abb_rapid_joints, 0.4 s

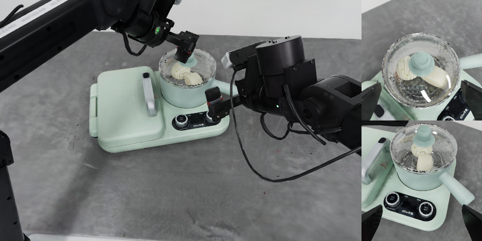R joints 31 73 63 -25 -2 0, 342 -98 216, 66 41 -63, 52 -85 -1, 86. L joints -33 111 116 -51 0 0, 447 27 246, 56 -35 -75, -52 -85 1, 85. Camera -42 -23 616, 60 4 -80, 7 -100 0
T_ROB_R: MoveAbsJ [31.4,73.3,62.6,-25.1,-1.7,0.2], vmax, fine, tool0;
T_ROB_R: g_MoveTo 86.1;
T_ROB_L: MoveAbsJ [-33.3,111.2,115.6,-51.1,-0.5,-0.5], vmax, fine, tool0;
T_ROB_L: g_MoveTo 85.3;

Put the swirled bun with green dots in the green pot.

Stop;
